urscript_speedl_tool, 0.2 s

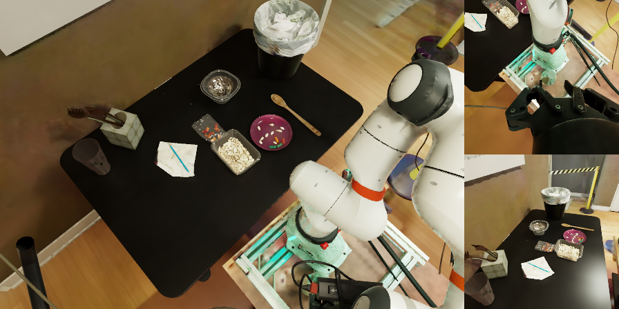R 257 849 33, 7 88 47, 99 -2 -10, 61. Camera 1152, 0 89 46, 100 0 0

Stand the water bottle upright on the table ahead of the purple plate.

speedl(in_tool([0.021, 0.021, 0.102, 0.03, 0.00, -0.07]), a=5)
rq_move(82)
